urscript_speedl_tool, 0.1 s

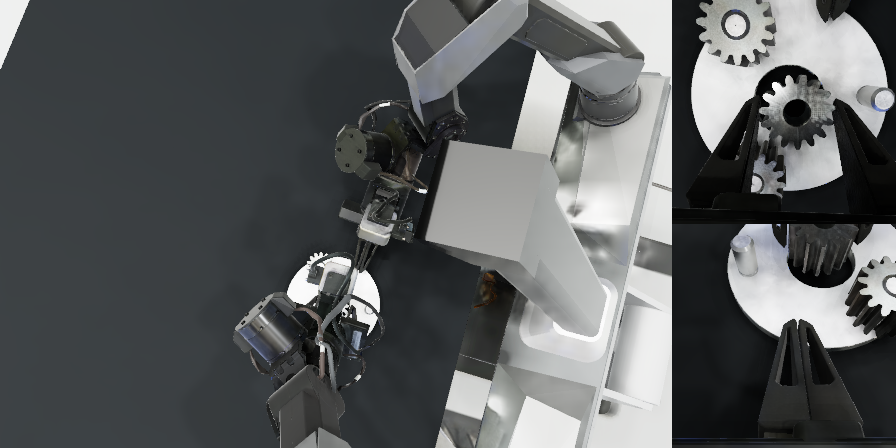R 36 887 92, -31 45 -84, -94 -1 34, 0. L -4 872 32, 15 87 47, 96 0 -29, 42. Camera 905, 0 99 17, 100 0 0

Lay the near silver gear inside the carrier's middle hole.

speedl(in_tool([0.000, 0.000, 0.000, 0.00, 0.00, 0.00]), a=5) # right
rq_move(255) # right
speedl(in_tool([0.000, 0.000, 0.000, 0.00, 0.00, 0.00]), a=5) # left
rq_move(167) # left
